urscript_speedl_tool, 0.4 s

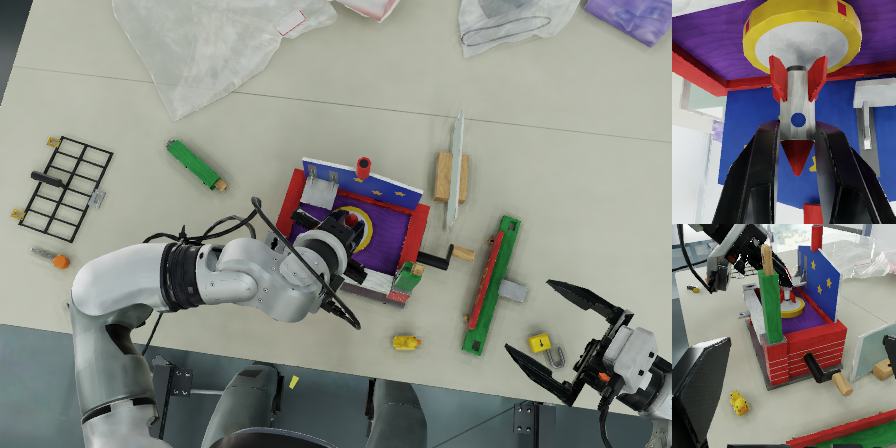R 217 644 55, -80 13 58, 59 1 81, 82. L 19 704 180, 37 71 59, -85 0 53, 16. Camera 837, 0 97 24, 100 0 0

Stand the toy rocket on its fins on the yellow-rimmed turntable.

speedl(in_tool([0.000, 0.000, 0.000, 0.00, 0.00, 0.00]), a=5) # right
rq_move(0) # right
speedl(in_tool([0.005, 0.001, 0.007, 0.00, 0.00, 0.00]), a=5) # left
rq_move(255) # left
